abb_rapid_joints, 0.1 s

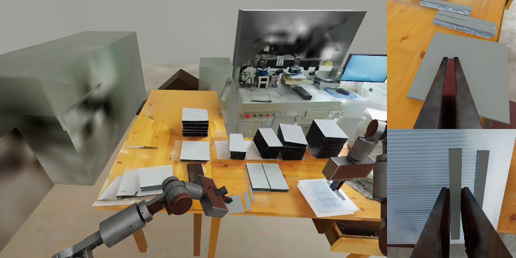R joints 144 -65 -78 -63 5 121 -29, 543 -585 71, 1 -1 -100, 9 -100 1, 8. L joints -114 -104 148 -78 -24 51 13, 510 -144 24, 24 -74 -63, -95 -31 0, 0. Torso joints 28. Base. Camera 55 0 710, 82 0 -58, 0 -100 0
T_ROB_R: MoveAbsJ [144.2,-65.2,-78.5,-63.4,4.9,120.6,-29.4], vmax, fine, tool0;
T_ROB_R: g_MoveTo 8.0;
T_ROB_L: MoveAbsJ [-113.6,-103.5,148.4,-78.0,-24.1,51.4,13.5], vmax, fine, tool0;
T_ROB_L: g_MoveTo 0.0;
Set_torso [28.0];
Set_base [0.0,0.0,0.0];

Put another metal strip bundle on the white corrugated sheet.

T_ROB_R: MoveAbsJ [143.8,-65.3,-78.5,-62.4,5.1,119.8,-29.8], vmax, fine, tool0;
T_ROB_R: g_MoveTo 0.0;
T_ROB_L: MoveAbsJ [-113.5,-103.5,148.4,-78.0,-24.1,51.4,13.5], vmax, fine, tool0;
